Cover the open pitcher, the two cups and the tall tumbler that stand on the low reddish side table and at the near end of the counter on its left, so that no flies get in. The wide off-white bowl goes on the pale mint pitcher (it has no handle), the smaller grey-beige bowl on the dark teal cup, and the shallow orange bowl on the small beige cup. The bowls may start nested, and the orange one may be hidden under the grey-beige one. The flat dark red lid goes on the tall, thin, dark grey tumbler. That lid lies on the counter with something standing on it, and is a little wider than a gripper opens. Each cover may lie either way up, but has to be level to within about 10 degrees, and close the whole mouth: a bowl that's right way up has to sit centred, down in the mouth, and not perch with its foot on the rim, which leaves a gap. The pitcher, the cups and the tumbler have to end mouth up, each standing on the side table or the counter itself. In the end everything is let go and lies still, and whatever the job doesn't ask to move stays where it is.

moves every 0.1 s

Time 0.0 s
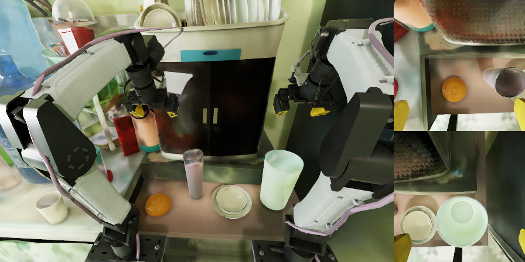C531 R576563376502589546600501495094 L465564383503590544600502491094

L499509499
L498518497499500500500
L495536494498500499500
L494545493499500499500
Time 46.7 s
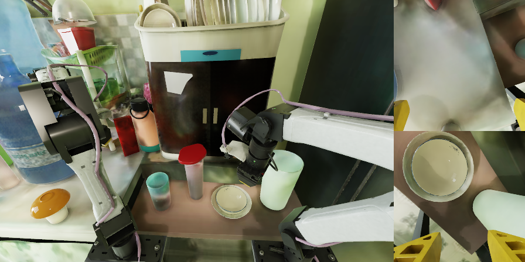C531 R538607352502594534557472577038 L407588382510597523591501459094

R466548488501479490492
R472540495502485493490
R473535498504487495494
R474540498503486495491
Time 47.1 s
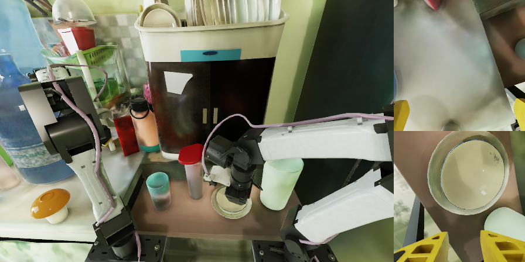C531 R529621347504595532537469588026 L407588382510597523591501459094

R474547497503485494493
R486545498501489494500
R497537500501493495500
R501518504502497498500
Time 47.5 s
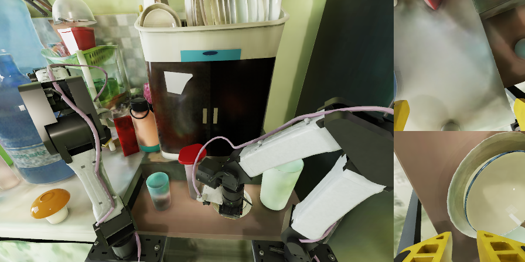C531 R525635345507595530525469592021 L407588382510597523591501459094

R500507504503498499500
R500502504503499499500
R503502502502499498500
R505502501501499497500
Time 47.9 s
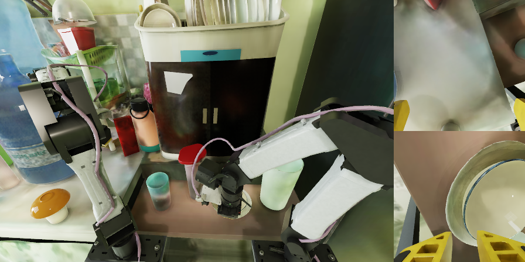C531 R524636346504595532526468591021 L407588382510597523591501459094

R506502500500499496500
R506502499500499496500
R505502499500499497500
R504501499
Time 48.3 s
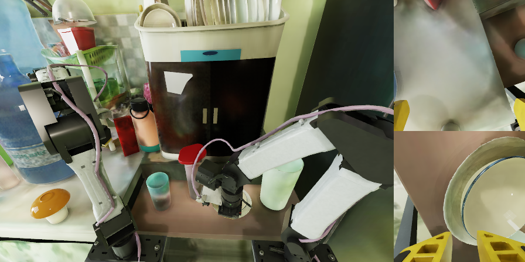C531 R524636346506594533524467591021 L407588382510597523591501459094

R503501499
hold
hold
hold
R499505502
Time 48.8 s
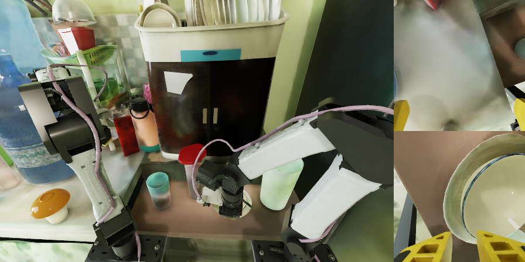C531 R525637346507594533523467591021 L407588382510597523591501459094

R498510505
R497515508500500502500
R495517510502500503500
R494517510502500504500
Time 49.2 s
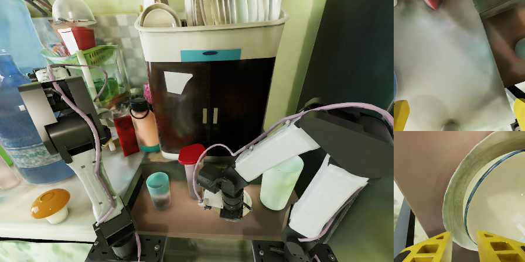C531 R526642347510594531522467592021 L407588382510597523591501459094

R493516510502499504500
R494513510501500504492
R494511509501500504492
R493508507501500504492
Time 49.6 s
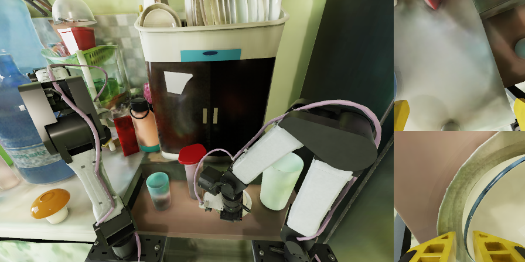C531 R527646349510594532522467592014 L407588382510597523591501459094

R493506505501499504495
R495505502500500503500
R496503501
R496503500499500502490
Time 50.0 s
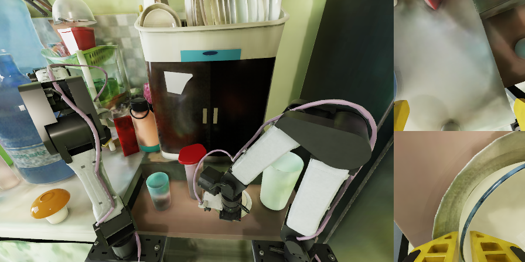C531 R526647350509594534522465591007 L407588382510597523591501459094

R497502500499500502490
R496503498498500503500
R496503497497500503500
R497503496497500502500
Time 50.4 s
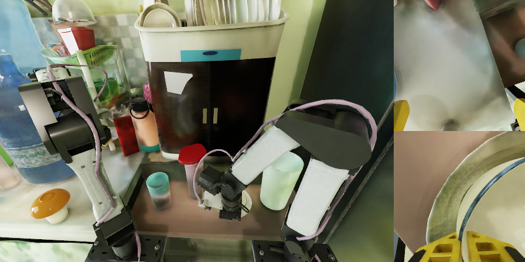C531 R526646351509593536523463590003 L407588382510597523591501459094

R499496495496500501497
R502489494495500500497
R503477494495500499497
R505466493495499498497
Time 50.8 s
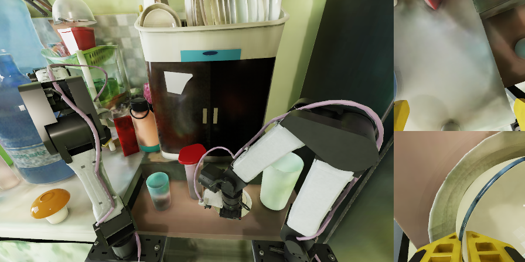C531 R527644350509595531523468592003 L407588382510597523591501459094

R504459497497499498497
R500453506502500500497
R498457510504500501497
R498463511505500501497
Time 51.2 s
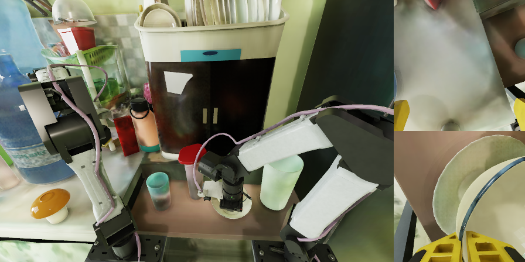C531 R526634350506596528523471593003 L407588382510597523591501459094

R500474509505500500497
R500482507505500499497
R500485507505500499497
R498485509506500500497
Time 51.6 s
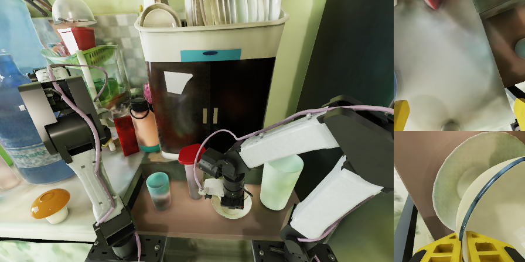C531 R527632349508596527522472593003 L407588382510597523591501459094

R497485511506501501497
R496485511507501501497
R496487510507501501497
R499491508505501500497
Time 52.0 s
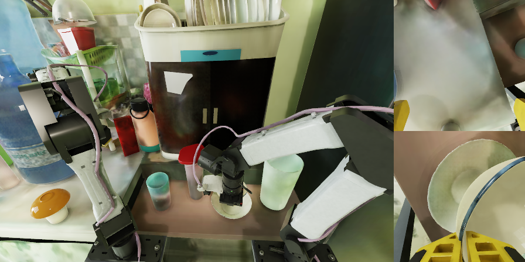C531 R525629351506595530523469592003 L407588382510597523591501459094

R501496504503501500497
R501499502
hold
hold
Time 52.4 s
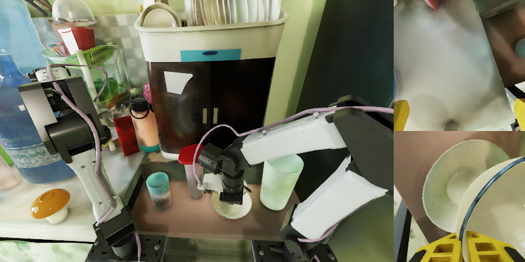C531 R526628352507594532523467591003 L407588382510597523591501459094

hold
hold
R492497493500494500497
R484494486501489500497
R466486474502475500497
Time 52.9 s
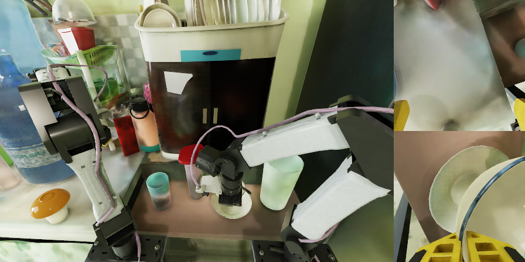C531 R523627349505594534516466593003 L407588382510597523591501459094

R453478466502465500497
R444467468503460500497
R443461472503459500497
R452464481503464498497
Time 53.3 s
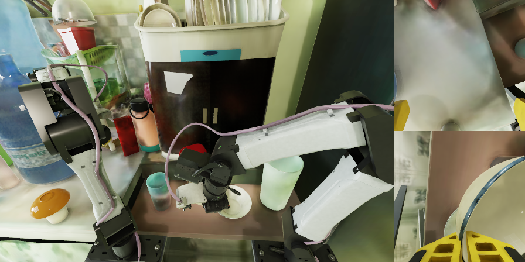C531 R504615339487592536480462590003 L407588382510597523591501459094

R462472485502468496498
R465477489502467493498
R462477490501463493497
R453475504501461495497
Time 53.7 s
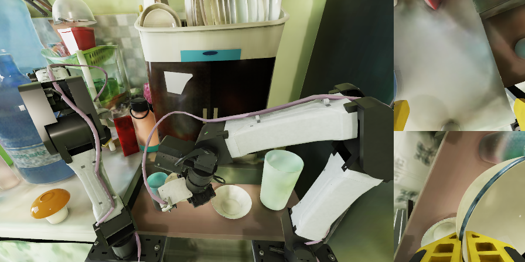C531 R493607337479591535456459580003 L407588382510597523591501459094

R447476517501461497498
R455486527500469498498
R465496532499477499497
R471504534499481500498
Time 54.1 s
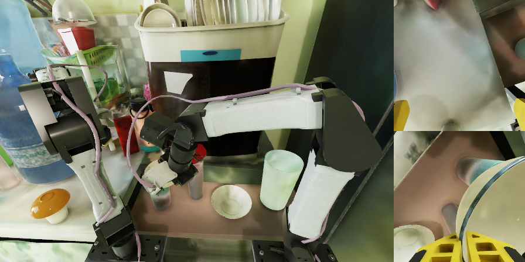C531 R479600348473591530434459564003 L407588382510597523591501459094

R470506537498482501498
R468510537499485503498
R469513535499488504497
R476520520499491504498
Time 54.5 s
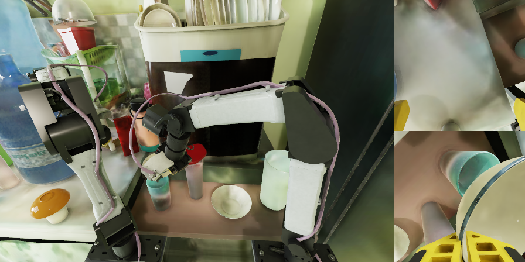C531 R474603361472592528429460558003 L407588382510597523591501459094

R481523508498493504498
R485517500498494504498
R488514497497495503498
R491511496497496502498
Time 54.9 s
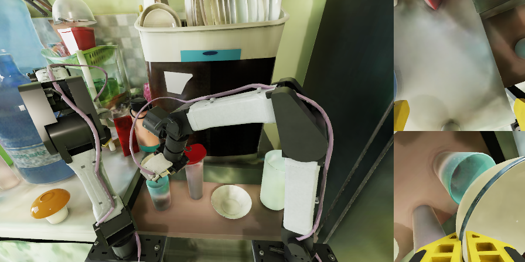C531 R472605363469591528429458556003 L407588382510597523591501459094

R492511496497496502498
R492511496497497502498
R493511496497497501498
R494509497497497501498
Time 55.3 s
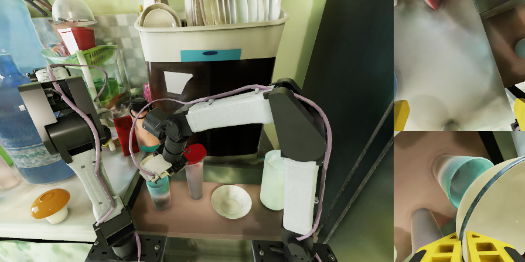C531 R471606363468591527428458556003 L407588382510597523591501459094

R496506497498498501498
R498502498
hold
hold
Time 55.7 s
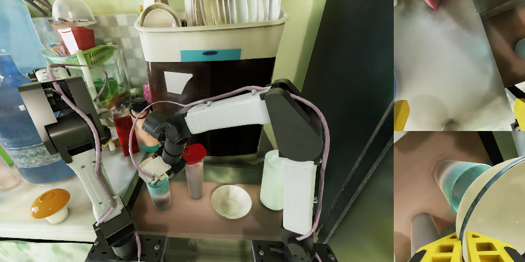C531 R470608362467591525428459555003 L407588382510597523591501459094

hold
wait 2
R496503502504500506498
R492507503508500512498
R495512502508500513498
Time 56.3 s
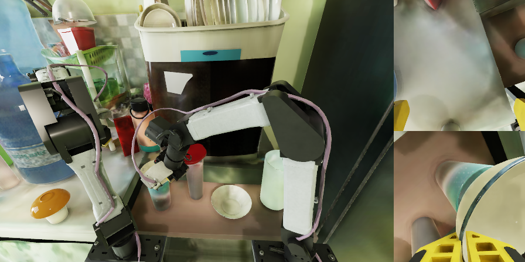C531 R471614361465590526428457555003 L407588382510597523591501459094

R495506502508500513498
R493498503507500510497
R497500501504500505497
R501499498501500500498
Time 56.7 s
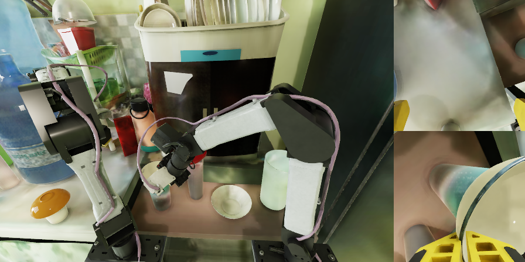C531 R470617362458586529432449552003 L407588382510597523591501459094

R506499496499500497498
R506499496497500494497
R507498495496500491498
R503498498495501490497
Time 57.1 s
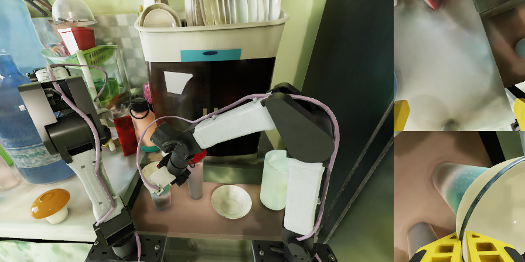C531 R471616361461588528430452553003 L407588382510597523591501459094

R497500501496501491498
R497501501497500494497
R501501499499500496497
R504502497499500496498
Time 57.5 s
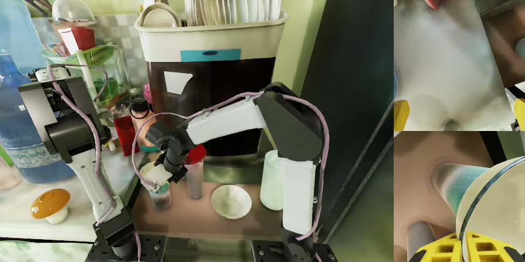C531 R469616362464589526429455554003 L407588382510597523591501459094

R504503497499500496497
R504502497499500496498
R504502497499501496497
R503502498499501497498
R502502499
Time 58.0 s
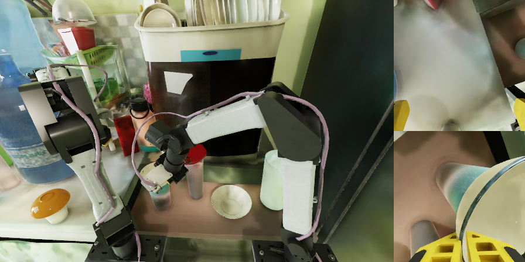C531 R470615361465590525428457554003 L407588382510597523591501459094

R501502500
R501503500
R501502499
R501502500
R501502499
R501502499
R501502500
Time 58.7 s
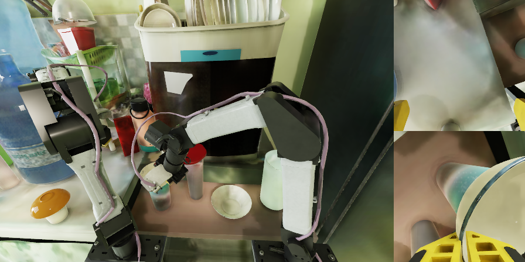C531 R470615361466590525428457555003 L407588382510597523591501459094

R501502500
R501502500
R501502500500500500540
R501502500500500499540
R500501500500500500531
